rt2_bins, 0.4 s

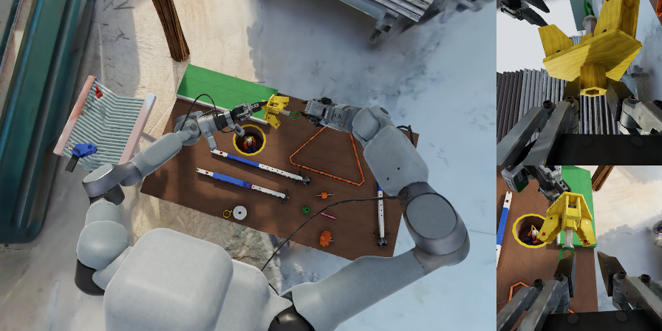R 615 -113 434, 30 61 -73, 92 1 39, 27. L 623 15 355, 58 -80 13, 17 -3 -99, 26. Camera 115 -83 1541, 23 7 -97, 30 -95 0

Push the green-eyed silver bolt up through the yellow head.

0 128 128 128 128 128 128 184 95 134 128 126 99 124 254
